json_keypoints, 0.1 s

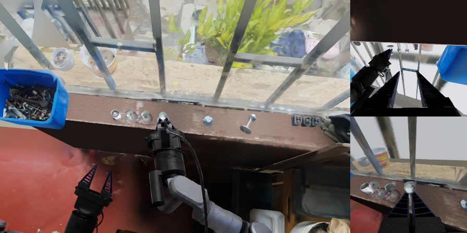R 487 44 56, 87 36 -34, 36 -93 -4, 9. L 273 197 39, 99 -13 10, 13 99 0, 49. Camera 240 -55 1071, 25 6 -97, 22 -97 0
{"right": {"points": [383.0, 1.7, 96.6, 482.3, 57.8, 56.6, 492.7, 31.1, 55.3]}, "left": {"points": [154.3, 212.8, 26.9, 277.2, 230.6, 38.9, 268.0, 162.6, 38.6]}}

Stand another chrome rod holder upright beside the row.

{"right": {"points": [382.2, 7.6, 82.6, 482.7, 59.8, 41.8, 490.3, 41.3, 41.8]}, "left": {"points": [154.3, 212.7, 26.9, 277.2, 230.8, 38.8, 268.0, 162.6, 38.6]}}
